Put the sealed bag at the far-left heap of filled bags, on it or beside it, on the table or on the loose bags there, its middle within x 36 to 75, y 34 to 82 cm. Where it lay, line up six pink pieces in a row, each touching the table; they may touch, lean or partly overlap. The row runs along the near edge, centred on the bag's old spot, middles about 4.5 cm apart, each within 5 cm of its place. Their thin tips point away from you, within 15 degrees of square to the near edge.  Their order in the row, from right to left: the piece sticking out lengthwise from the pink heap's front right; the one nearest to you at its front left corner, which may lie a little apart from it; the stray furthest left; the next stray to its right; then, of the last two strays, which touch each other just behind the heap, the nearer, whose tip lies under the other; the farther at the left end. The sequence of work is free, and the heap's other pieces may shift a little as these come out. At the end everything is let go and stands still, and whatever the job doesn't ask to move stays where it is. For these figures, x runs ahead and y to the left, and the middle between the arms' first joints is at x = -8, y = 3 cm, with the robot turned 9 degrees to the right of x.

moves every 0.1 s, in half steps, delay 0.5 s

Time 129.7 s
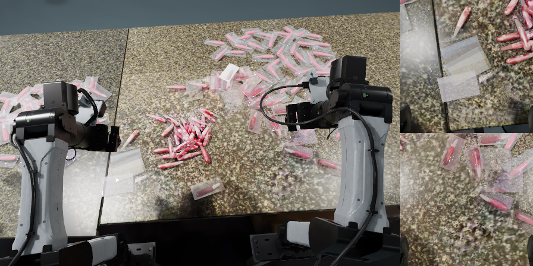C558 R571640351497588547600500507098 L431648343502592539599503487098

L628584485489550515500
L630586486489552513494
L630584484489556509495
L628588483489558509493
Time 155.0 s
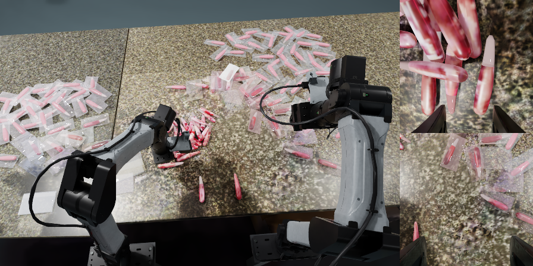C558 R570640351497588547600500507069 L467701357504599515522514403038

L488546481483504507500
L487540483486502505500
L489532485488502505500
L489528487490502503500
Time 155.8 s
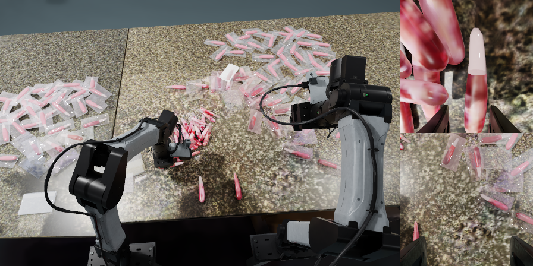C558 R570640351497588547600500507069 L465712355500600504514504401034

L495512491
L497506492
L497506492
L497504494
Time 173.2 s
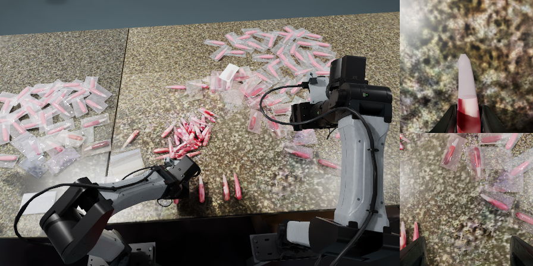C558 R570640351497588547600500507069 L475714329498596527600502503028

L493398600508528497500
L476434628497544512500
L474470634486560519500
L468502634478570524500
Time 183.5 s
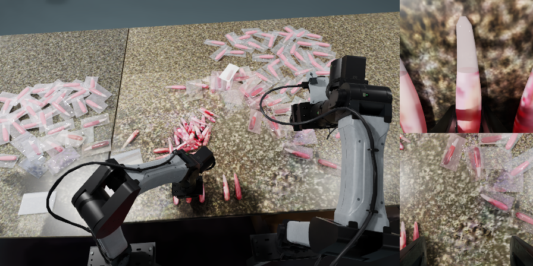C558 R570640351497588547600500507069 L486714324498600497600502502028

L437392597521520490500
L395434617514532501500
L381464620511544507500
L377484615507552511500
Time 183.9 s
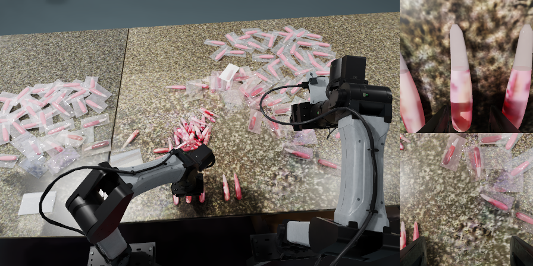C558 R570640351497588547600500507069 L488708326504600503600496502034

L378502611503556514500
L378506609501558516500
L378504611501558516500
L377504613501556516505
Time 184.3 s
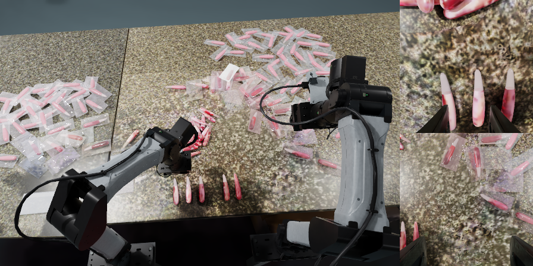C558 R570640351497588547600500507069 L477693343509599513600491500034

L375508613499556516505
L380520606499552516500
L385530598497550516500
L416540563495540512500
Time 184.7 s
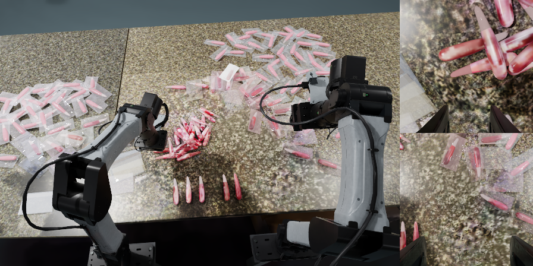C558 R570640351497588547600500507069 L456692363504599513598498482034

L445546535495532510500
L471530509495522506500
L483514507498514504500
L486502503500508502500
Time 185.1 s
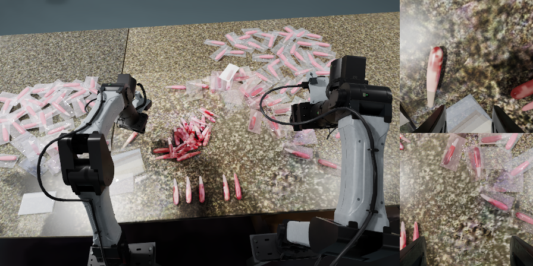C558 R570640351497588547600500507069 L437694384501599513592504462039

L486502501
L486506499
L488506499
L490506499
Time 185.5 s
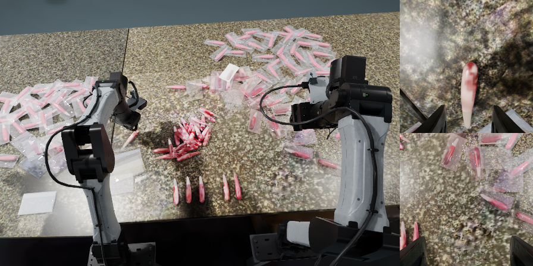C558 R570640351497588547600500507069 L429700390499599511586506450039

L494504499
hold
hold
hold
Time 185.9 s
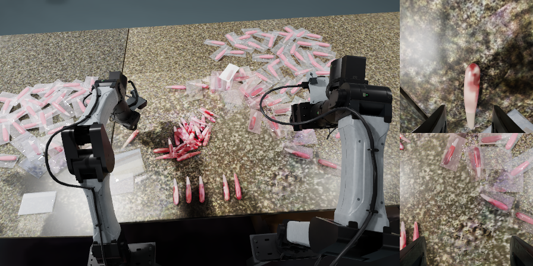C558 R570640351497588547600500507069 L429700391499599511585507448039

hold
hold
L499526494492502501500
L499550492486504501500
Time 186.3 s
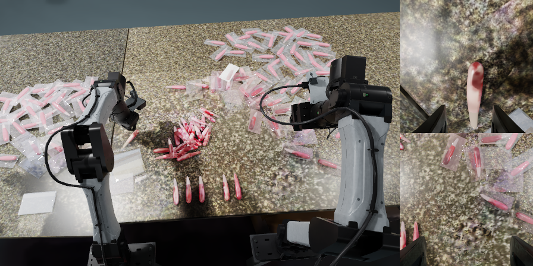C558 R570640351497588547600500507069 L428700391499599511585507447039

L499568486482506500500
L500572482480506498500
L499552484486504499500
L501536486490502499500
L501520488494502499500
L503516490
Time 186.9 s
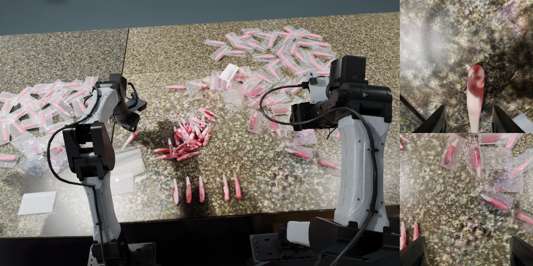C558 R570640351497588547600500507069 L428705391499600507584505446039

L503514490
L503514490
L503512490
L503514490
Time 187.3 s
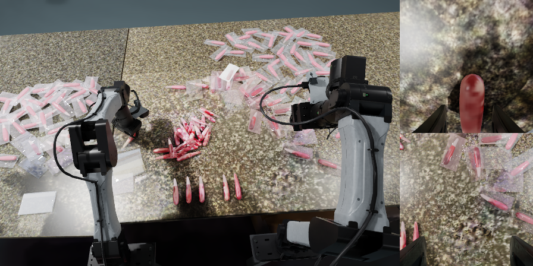C558 R570640351497588547600500507069 L427713389499600500583501444039

L503512488
L503508490
L502504496
hold
hold
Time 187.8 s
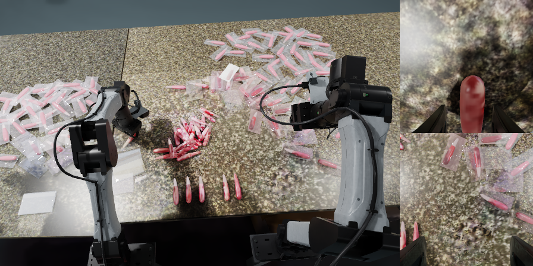C558 R570640351497588547600500507069 L427714389499600500583501444039

L502500500498500500470
L502500500498500500470
L502498502500500500486
L502498502500500500492
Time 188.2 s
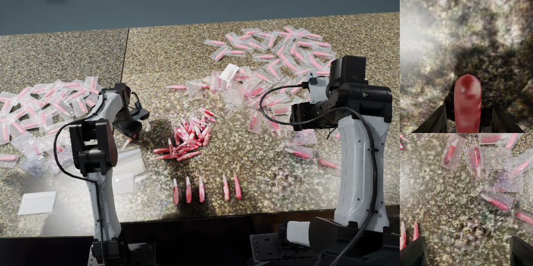C558 R570640351497588547600500507069 L427715388499600498583500444039

L502498502500500500492
L500498502500500500492
L499472510508500501490
L501446514514500501490
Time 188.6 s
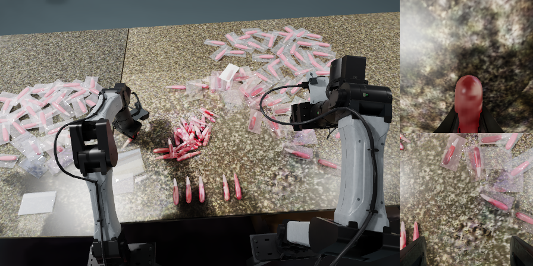C558 R570640351497588547600500507069 L427715388499600498583500444017

L517398510520514502490
L532352505526526502490
L574346477530564505490
L615362454530594505490
L640414416517616508490
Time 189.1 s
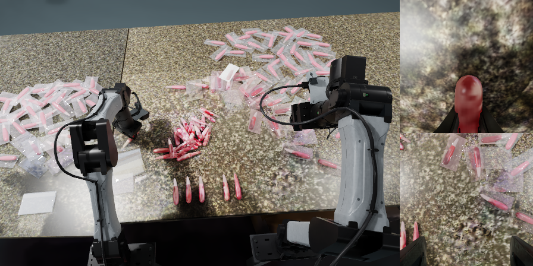C558 R570640351497588547600500507069 L427715388499600498583500444017

L641458400509626511490
L634480394507628513490
L630478395507628513490
L630472397511628511490
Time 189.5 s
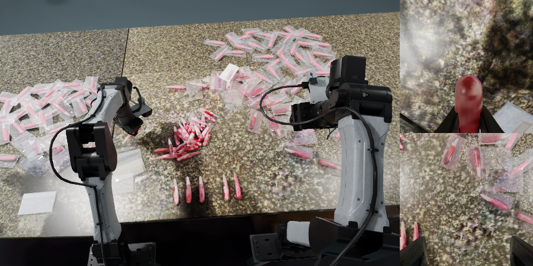C558 R570640351497588547600500507069 L434702385498600504572504431017

L632472399511628509490
L630474397509628509490
L630476399509626509490
L628480399509626507490
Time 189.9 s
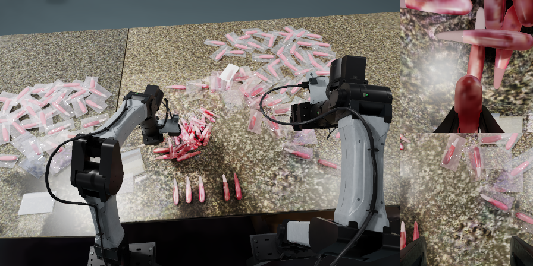C558 R570640351497588547600500507069 L459698368498600506515506401017

L628482399509626507490
L617506402507620509490
L611530410503614510490
L563564443499576514490
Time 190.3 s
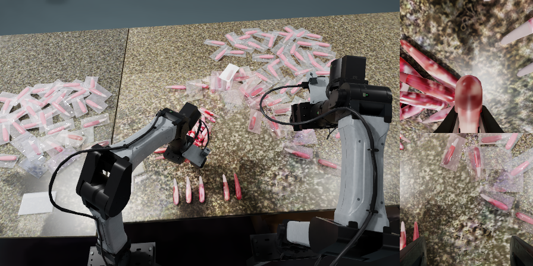C558 R570640351497588547600500507069 L483697351498600508448506415017

L517588469495540516490
L489570489495516514490
L477552490493506515490
L484524495495504508490
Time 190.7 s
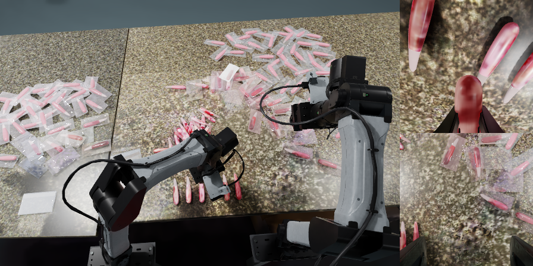C558 R570640351497588547600500507069 L505699332500600509406503465017

L490508497
L494498499
L494498499
L494498499
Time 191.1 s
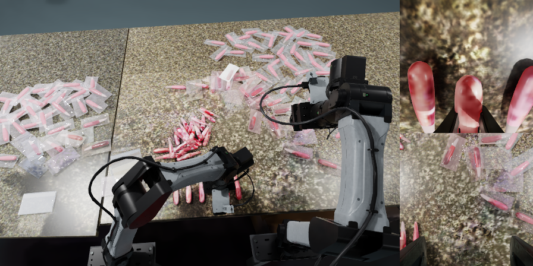C558 R570640351497588547600500507069 L511711326494600507401494489017

L494498499
L494498499
L496496500
L500494502
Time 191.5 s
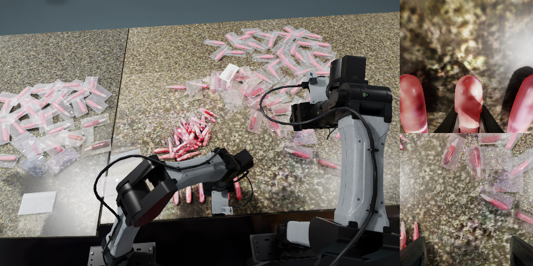C558 R570640351497588547600500507069 L510713326491599505401492490017

L502492502
L502492502
L502492502
L502492502
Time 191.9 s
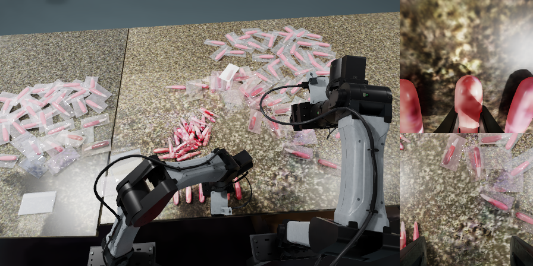C558 R570640351497588547600500507069 L509714325490599505401491491017

L502492502
L504488502502500496518
L506484503502500496518
L506478503505500494513
L508472505505500492500
L507438509509498489500
L509408513512498483500
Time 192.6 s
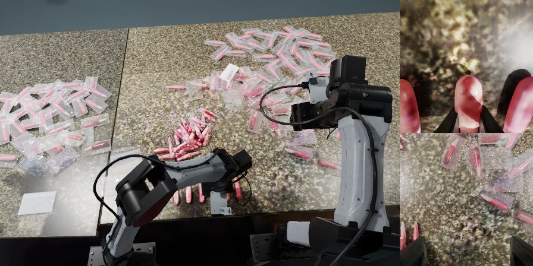C558 R570640351497588547600500507069 L509714325491599505401491491020

L474382524509486487509
L441366535505476490509
L406378546500464496517
L387398546498458500513
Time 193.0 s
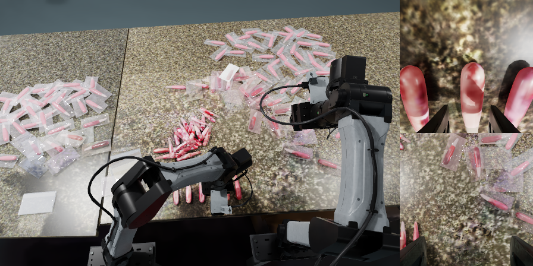C558 R570640351497588547600500507069 L510710326495600507401495490034

L388422540498460504518
L396436537498462504512
L429452528500472502509
L452464522502480502500
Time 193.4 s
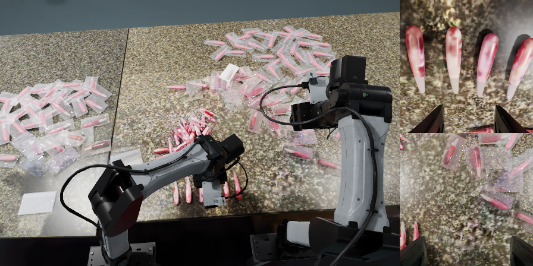C558 R570640351497588547600500507069 L501692329497600509402499482046

L481478512502490500500
L495486510
L503490506
L503490506
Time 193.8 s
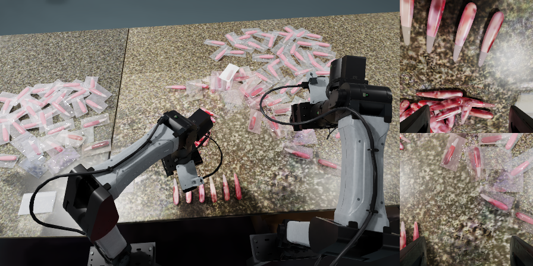C558 R570640351497588547600500507069 L481679335492600505408495461067

L503490506
L503490506
L504494504
hold
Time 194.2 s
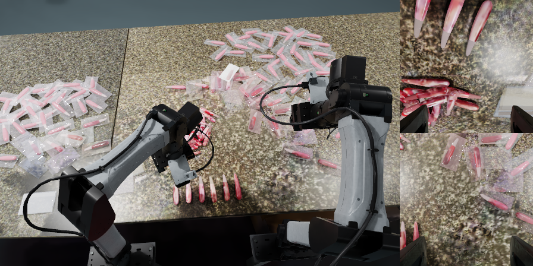C558 R570640351497588547600500507069 L477677337491600505410494456069

hold
hold
hold
hold
hold
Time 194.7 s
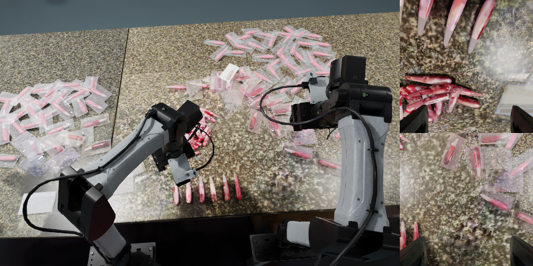C558 R570640351497588547600500507069 L477676337492600506410496456069

hold
hold
hold
hold
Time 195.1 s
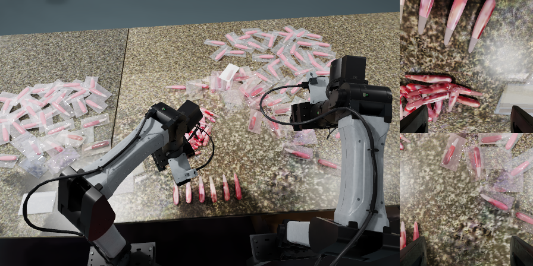C558 R570640351497588547600500507069 L477675337492600506411496455069

hold
hold
hold
hold
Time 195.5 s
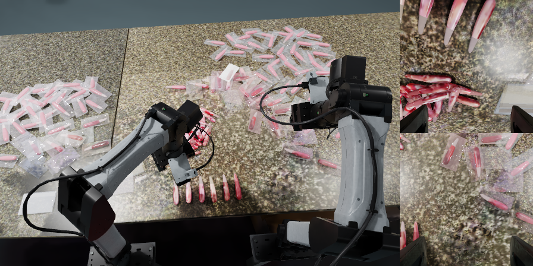C558 R570640351497588547600500507069 L477675337492599506411496455069

hold
hold
hold
hold
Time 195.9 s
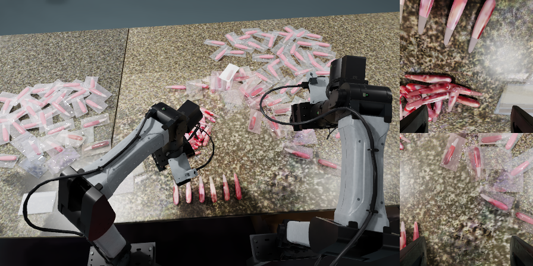C558 R570640351497588547600500507069 L477675337492599506411496455069

done
